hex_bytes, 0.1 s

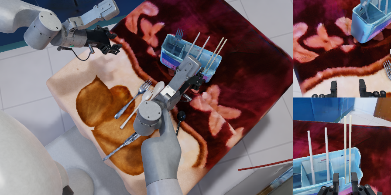R 154 866 355, 60 39 70, 77 -3 -64, 18. L -99 850 442, 60 74 30, 44 0 -90, 32. Camera 1020, 0 96 29, 100 0 0

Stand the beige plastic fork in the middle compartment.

77D7B87A57FE7237E1BF5800800800800800800875
